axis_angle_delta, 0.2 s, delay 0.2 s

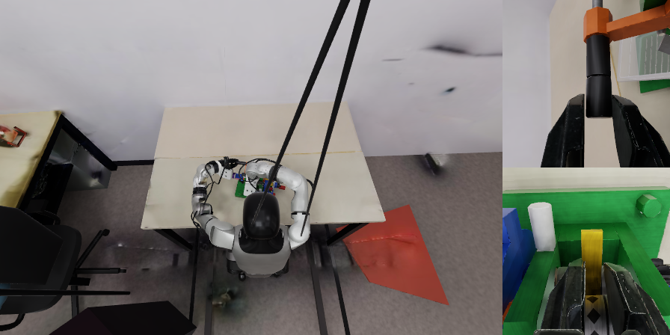R 285 33 122, 4 -1 -100, 18 98 0, 12. L 385 117 168, 48 -79 -37, -50 9 -86, 17. Camera -179 24 1119, 49 2 -87, 1 -100 -1

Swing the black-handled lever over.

right position: 0.0 0.0 0.0; gripper: 0.0
left position: -0.9 0.1 1.3; rotation: -0.45 -0.74 -0.50 1.4; gripper: 0.0
